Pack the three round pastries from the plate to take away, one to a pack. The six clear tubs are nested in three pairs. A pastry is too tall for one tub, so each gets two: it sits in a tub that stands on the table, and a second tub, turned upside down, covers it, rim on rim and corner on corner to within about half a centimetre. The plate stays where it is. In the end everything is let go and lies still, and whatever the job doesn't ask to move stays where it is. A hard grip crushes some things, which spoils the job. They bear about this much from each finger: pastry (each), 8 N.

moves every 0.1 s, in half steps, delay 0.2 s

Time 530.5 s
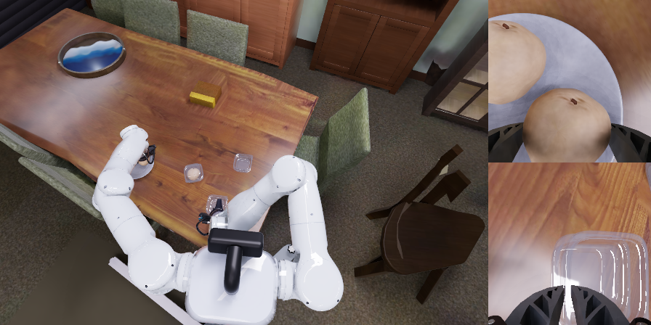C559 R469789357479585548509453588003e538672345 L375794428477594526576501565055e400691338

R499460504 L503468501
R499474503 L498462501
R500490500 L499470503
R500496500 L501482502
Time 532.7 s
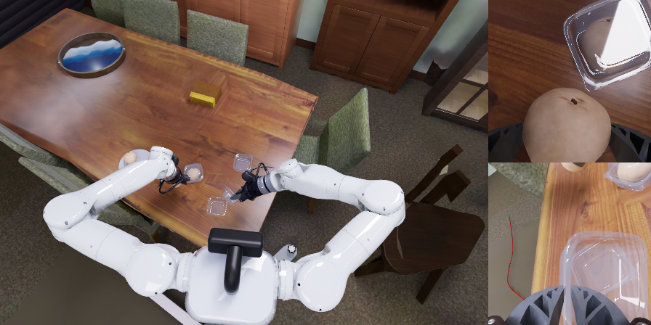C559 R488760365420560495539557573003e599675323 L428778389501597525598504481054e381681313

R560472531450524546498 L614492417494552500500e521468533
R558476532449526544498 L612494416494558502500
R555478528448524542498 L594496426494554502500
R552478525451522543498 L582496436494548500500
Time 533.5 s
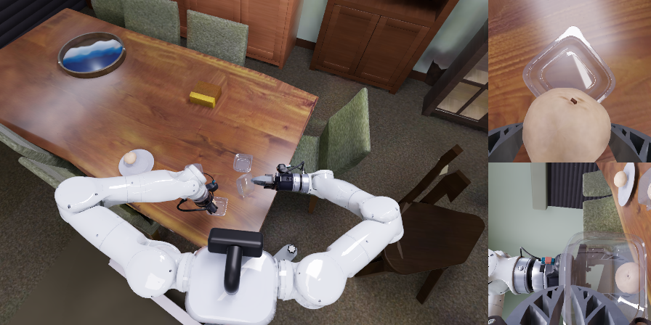C559 R509743376400494506495600505003e604692318 L464776361513598512568500427054e388674323

R521496506470512524498
R510502499483506512498 Le512474505
R504502499493502504498 Le512474505
R501504497 L496500499
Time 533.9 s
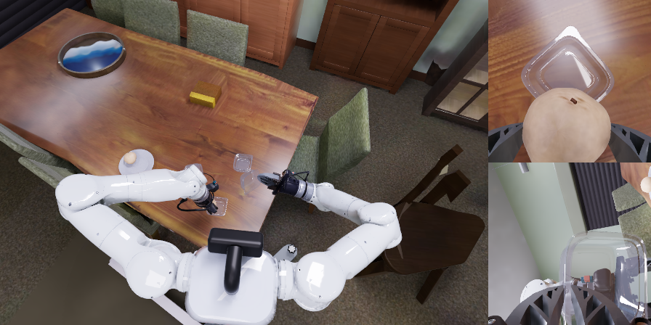C559 R515740379405476520472594481003e604698316 L465776361513598512567500426054e389671324

R501506497
R499506498
R499506498
R499504498
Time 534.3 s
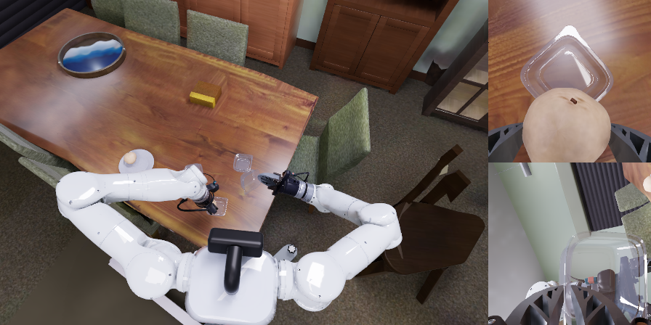C559 R515739379406475521470593480003e604698316 L465776361513598512567500425054e390669324

hold
hold
hold
hold
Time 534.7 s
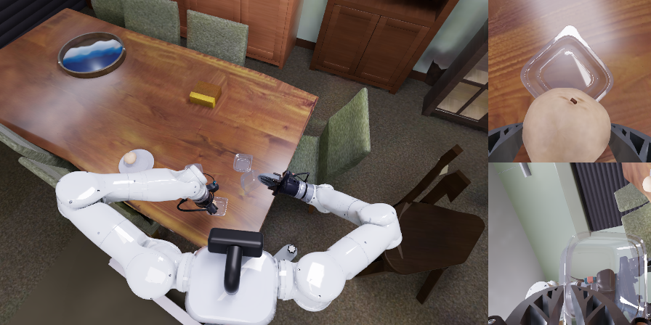C559 R515740379406475521471593480003e604698316 L465776361513598512567500426054e390668325

L509508508
L518518515500502500500
L527540525500506500500
L533556529500508500500e559496559
L521558519e554496550
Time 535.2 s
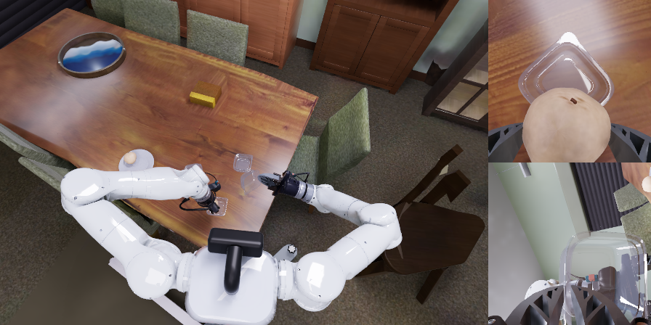C559 R515740379406475521471593480003e604698316 L466777362513598512566500425054e392668327

L502552508
L498542501
L499534498
L499524498
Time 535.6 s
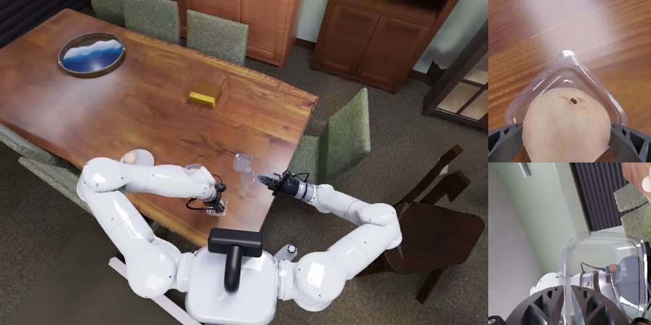C559 R515740379406475521471593480003e604698316 L471788367514598512564500423054e401669336

L497520499
Re502508493 L498512501
Re504510492 L498506501e510494505
L498502501498500501511e510492505
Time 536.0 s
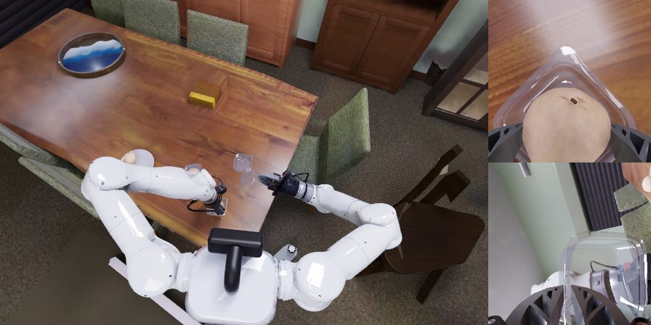C559 R515740379405475521471593480003e604698316 L471793367514598512563500423054e402671338

L497500503501500502511
L499490503501500502507
L500480500
L499452504500504494500
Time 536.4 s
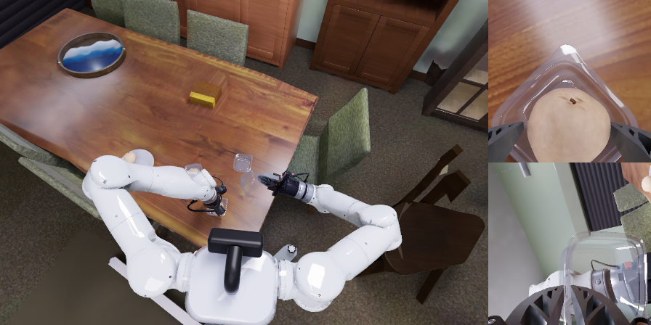C559 R515740379406475521471593479003e605699315 L471793367514598511563500423064e404670338

L496430508501508489500
L490402522503514478517
L488386527504522467517e423476405
R482500502 L477374539507524462510e427484397
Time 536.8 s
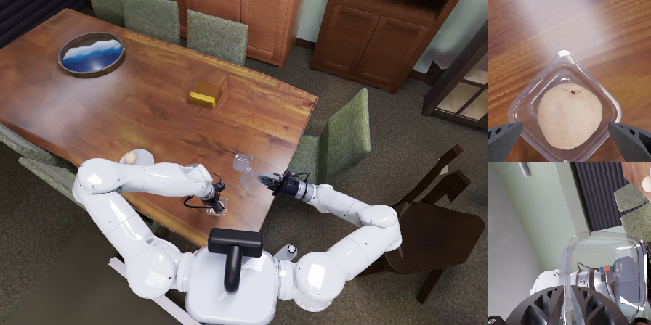C559 R515740379406475521471593480003e605699315 L471785366517598510560498420065e399667334

R463500503 L472370543507526462500
R418498505 L474368548506528458500
R385498508 L477370547507532456500
R377496504 L484396543506528460500
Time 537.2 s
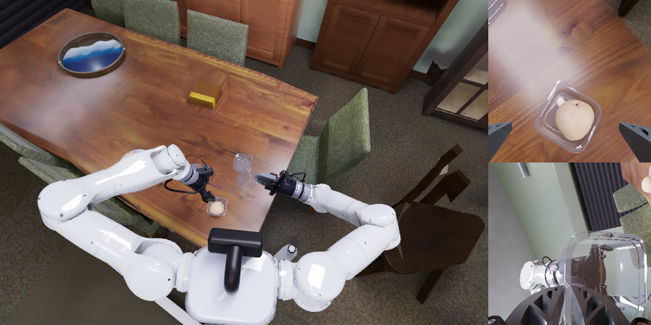C559 R512740379405476522471594480003e604699316 L469761371543590506540487409082e385664315

R387496503 L493422536504526465500
R427498502 L496460520502516479500
R460496498 L495488512501504491500
R488500502 L501498502
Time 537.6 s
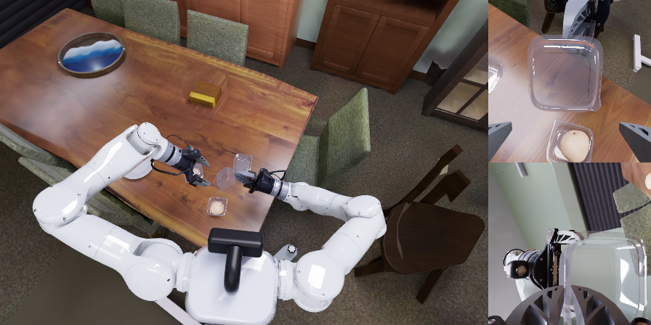C559 R488740381406475522471594480003e596702324 L467738379569572495512482402082e384665313

R494498502
hold
hold
hold
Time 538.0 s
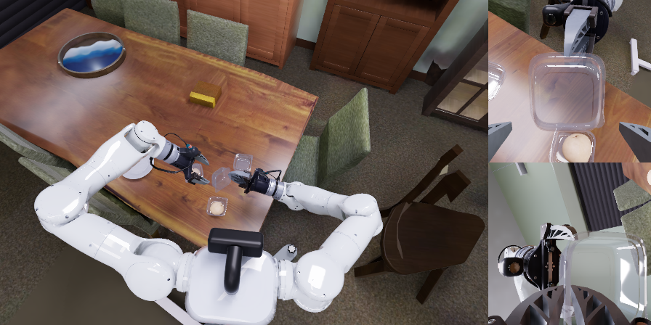C559 R485740381406475521471593480003e595703326 L467737380571571495511482402082e384665314

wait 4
L510506499
L519512500
L532522496
L541530495
L535530493
L527528493
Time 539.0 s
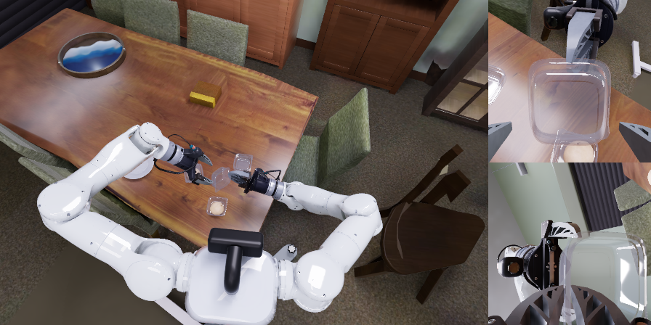C559 R485740382406475521471593479003e594703326 L471740380571570496511482402082e385665315

L522520495
L518516496
L511510496
L505506496
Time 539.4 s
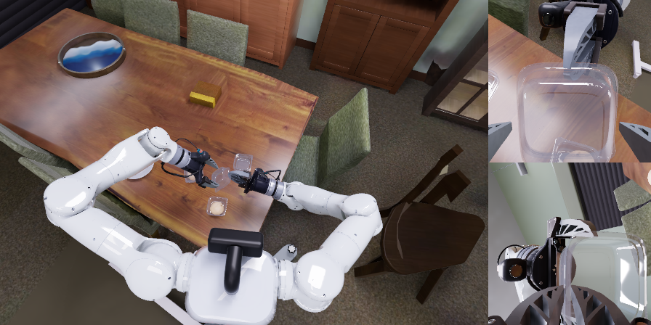C559 R485740382406475521471593479003e594703326 L476744379571570495511482402082e387665318

L504502499500502500488
L502502499500502500488
L500502500500500500493
L499500498500500500495
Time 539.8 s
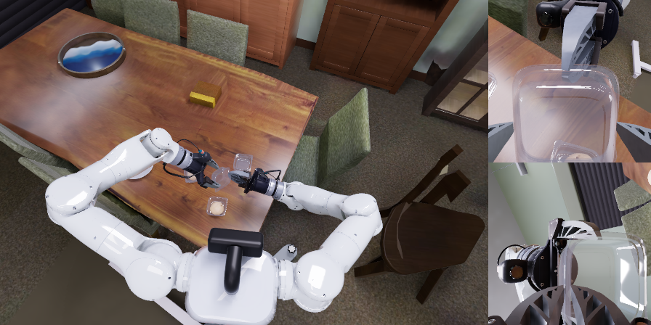C559 R485740382406475521471593480003e594703326 L477745379571570495511482402077e387665319

L500500500500500500495
L500500500500500500494
L500500500500500500504
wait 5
R506502498500500500524
R510502497500500500524
R526508496502500499517 L497504497499502504500
R539514492505500496500 L494508496501504510500
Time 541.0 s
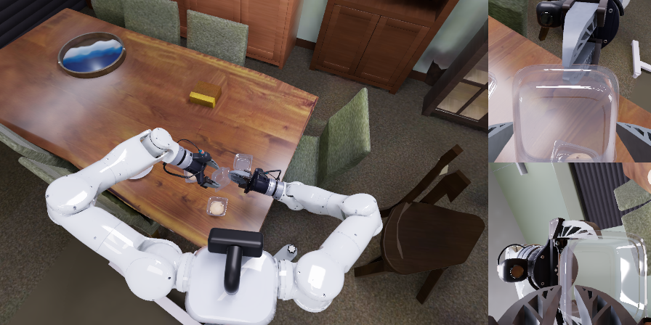C559 R485740381406475521471593480017e595703326 L477745379571570495511482402076e388665319

R548526499520496485500 L479532488507510527500
R548532506536492476500 L468554479512516544500
R545532523548492468500 L462582468514522556500
R542536526555492461500 L460600460514524563500
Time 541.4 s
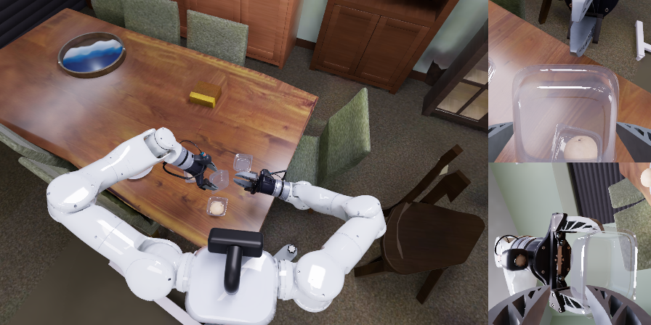C559 R492743380403479515478597489026e597701324 L474750377560580494508486401076e390662321

R535536531559490460500 L461606456514524563500
R531536532559488462500 L465602457514526563500
R528538535559488462500 L477574467509520548500
R526538536557488461500 L490544476504516532500
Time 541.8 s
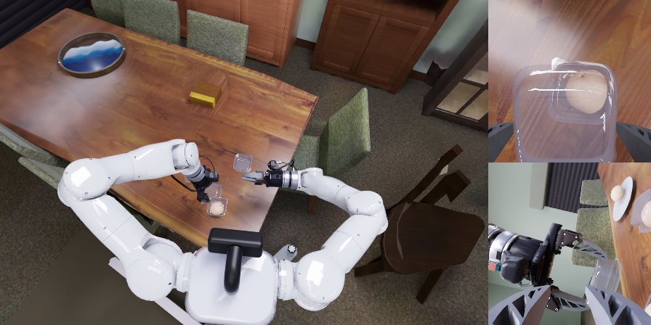C559 R500751384400502504503596528026e596697326 L465770371520598498497498400076e400655328

R523540539557488461500 L498518492502508514500
R519538540559488462500 L503506495
R519538538559488460500
R516536537557488461500
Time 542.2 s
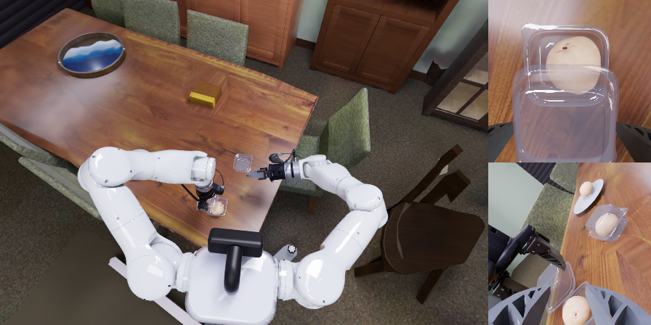C559 R504758390403526501521576561026e594692329 L462778367500600500489500401076e411653335

R514534536557486463500
R511536534557486463500
R510534530557488461500
R509532529557488461500
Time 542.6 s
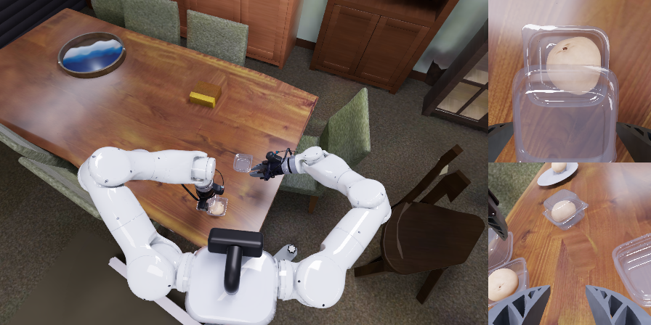C559 R508768399416553512531529590026e593684329 L462778367500600500488500401076e411653335

R508528525555486463500e489458504 Le511492501
R509528522555486463500e485462507 Le511490501
R509526514550486465500
R507522508541488470500
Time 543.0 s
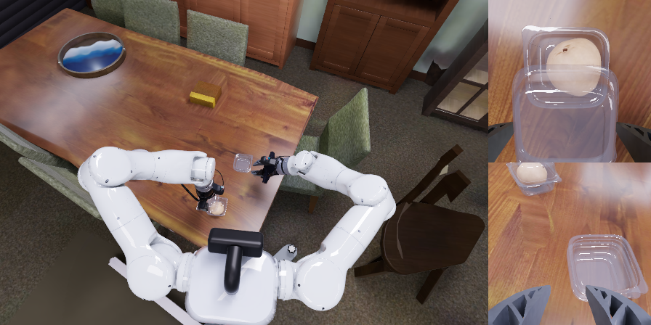C559 R511774407432566531524480595026e592677330 L462778367501600500488500401076e411653335

R505514503524494482500
R501508497510498491500
R502506499
hold
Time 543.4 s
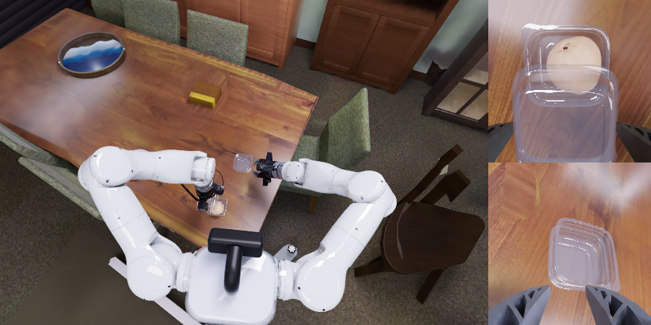C559 R512778409441568544513454588026e591673330 L462778367500600500488500401076e412652335

R501502497
R501502497
hold
hold
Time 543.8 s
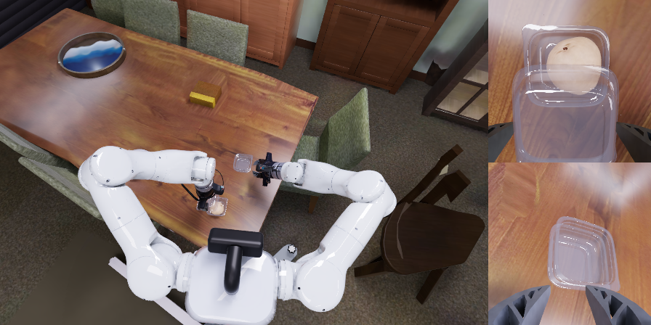C559 R512778409442568544512453588026e590673331 L462778367500600500488500401076e412652335

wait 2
L512502498
L524504496499502496500
L539516496500504494500
L547530495500504494500
L535536493
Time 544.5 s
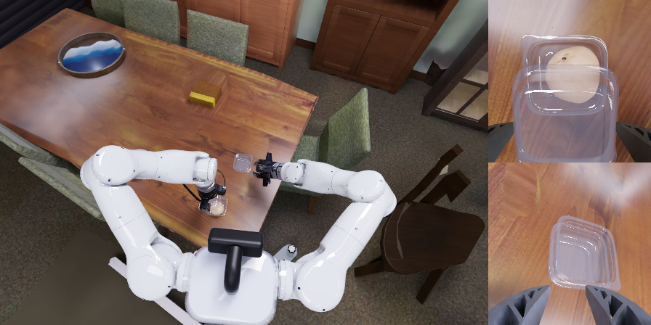C559 R512778409442568544512453588026e590673331 L466779367502600500487501401076e413653337

L520536496
L508528499
L504520499
L502508499
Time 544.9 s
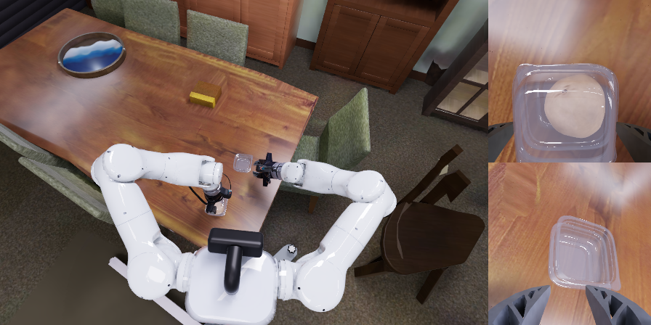C559 R512778409442568544512453588026e590673331 L471785366504600500486501401076e416657341

hold
hold
hold
hold
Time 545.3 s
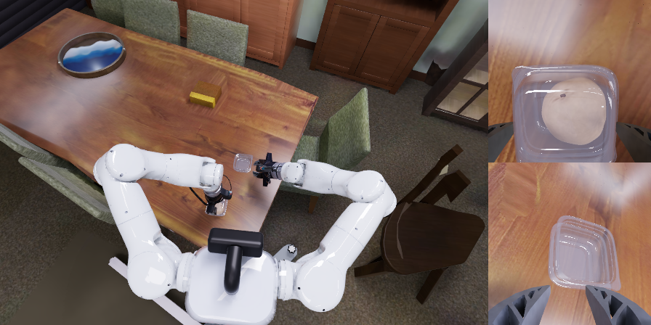C559 R512778409442568544512453588026e590673331 L471787366504600500486501401076e417658342

hold
L500500500500500500514
L500498500500500500507
L498486501500500500505
L496472501
L489452504
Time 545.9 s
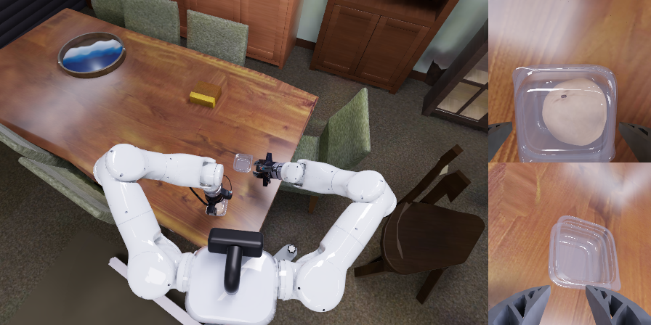C559 R512778409442568544512453588026e590673331 L472786366504600500486500401082e416658341

L480440504
L483454506
L489472504
L494488500
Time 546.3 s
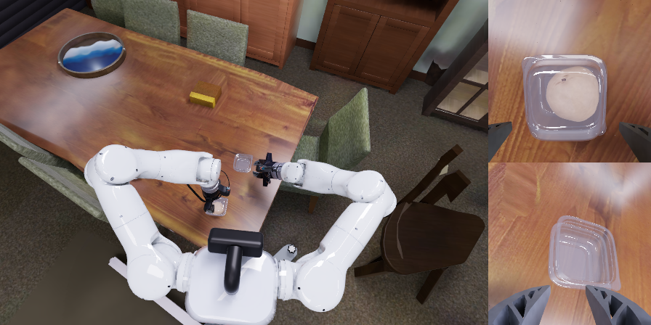C559 R512778409442568544512453588026e590673331 L469777367504600500486500401082e414653337

L498496501
hold
hold
L487498504502490499500
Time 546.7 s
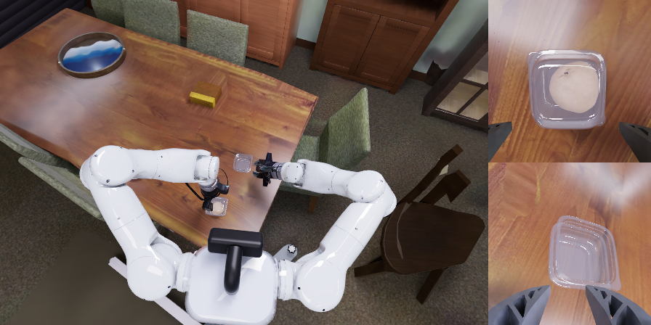C559 R512778409442568544512453588026e590673331 L469775367504600500486501401082e412651335

L474496510503480497500
L444494528508460493500
L419492543513442489500
L396494550515434487500
L387498553515432487500e419530430
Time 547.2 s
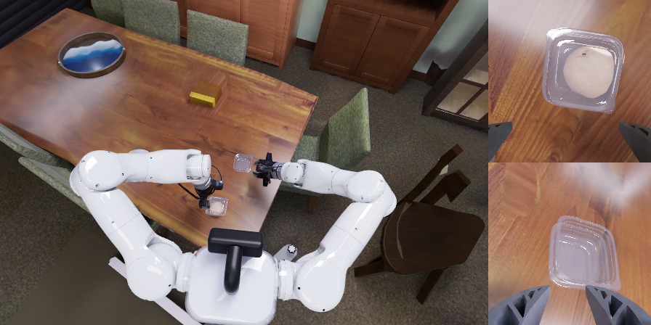C559 R512778409442568544512453588026e590673331 L461774371506600506507506400082e404653330

L380502559513434487491e434528433
L375504563513436489491
L373506564513438489495
L375508561513440489500
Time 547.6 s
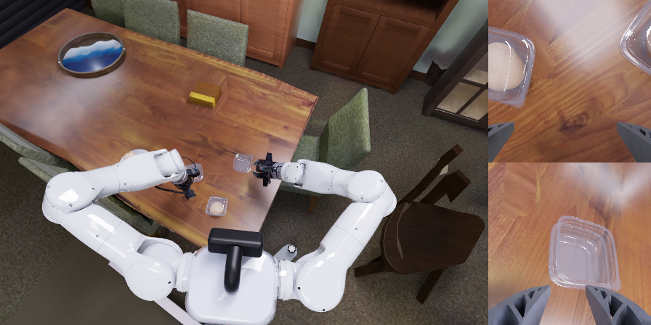C559 R512778409442568544512453588026e590673331 L441774381509598518546512412078e390659319

L373510562513440489500e475530468
L375512561513440489500e486520481
L370512561512440492500
L372514560511440490500
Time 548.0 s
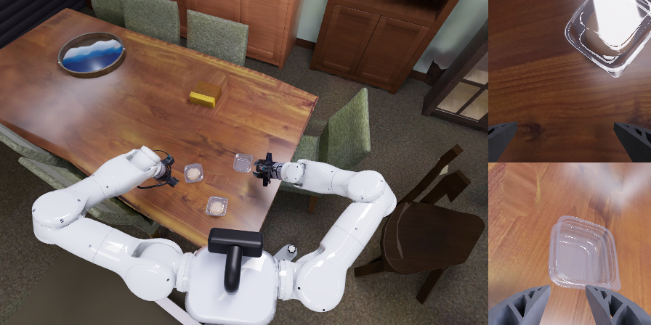C559 R512778409442568544512453588026e590673331 L413775396505594533583515446074e381668309

L373514562513438489500
L373512562514436491500
L377512556514434491500
L384510556516434491500
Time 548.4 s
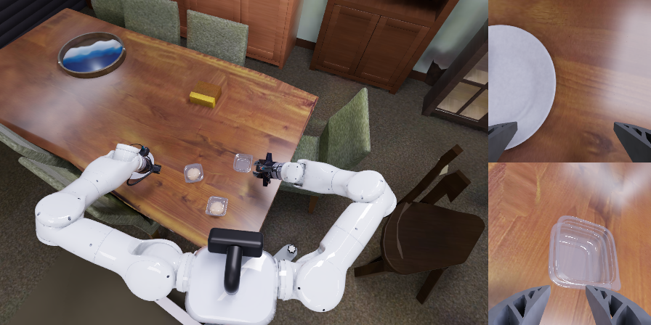C559 R512778409442568544512453588026e590673331 L388778409495591541599511488074e381672310

L403510546512442492500
L422508538510450493500
L455504525507470496500
L478502511502486499500
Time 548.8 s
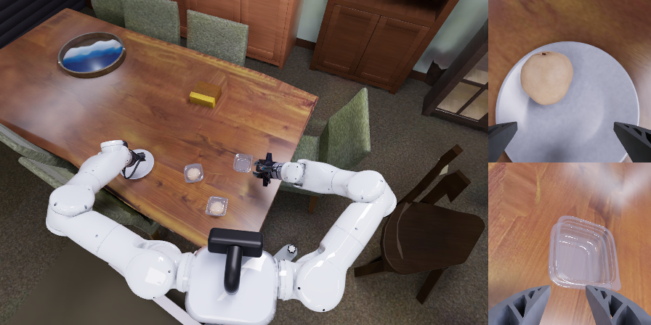C559 R512778409442568544512453588026e590673331 L366780419482587545594502533074e383675317

L495500504
L499498503
hold
hold
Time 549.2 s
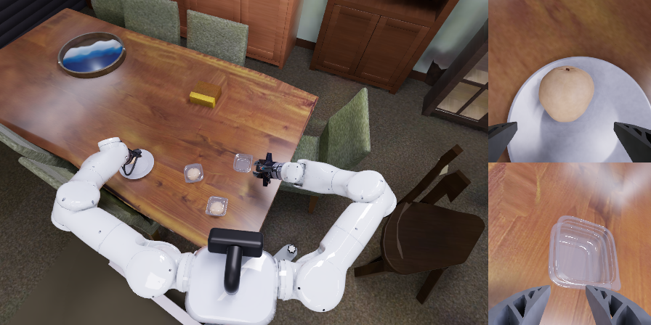C559 R512778409442568544512453588026e590673331 L362780421479587545590500543074e385676320

R488508502 L497508509
R473514502 L493518517
R451530505 L487532525
R437542512 L484544530
R442546515 L487542525
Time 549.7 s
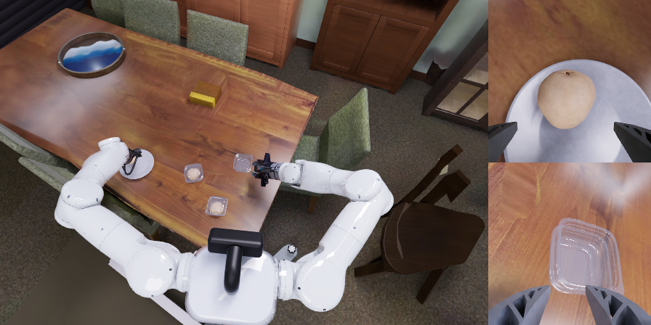C559 R511779410442568545512453588026e589674332 L361782423479587545590500543074e386677322

R456540518 L492536520
R472530517 L493528517
R479520513 L494526514
R487510506501500502483 L497518509
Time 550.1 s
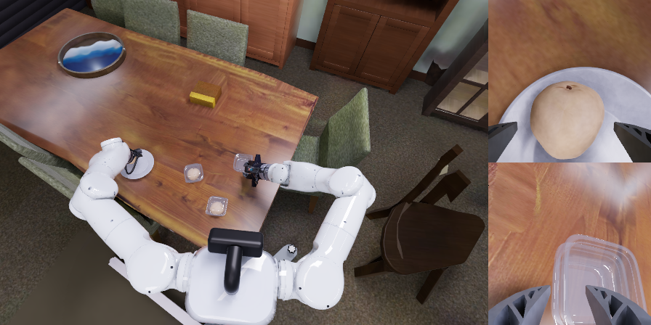C559 R500788413442568544512453588026e580681338 L358790428479587545590500543074e392683330

R492504502501500502483 L498514507
R496500501500500500482 L501506504500500500480
R496496501500500500492 L503502501500500500480
R496486501 L503500501502500499489
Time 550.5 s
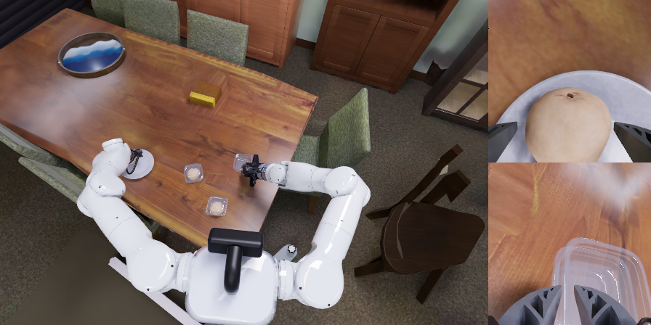C559 R498790414442568545512453587009e578683340 L357793430478587545590500543074e395687333

R496480499
R496464501 L500486500
R498454501 L500476500
R497458503 L498466501
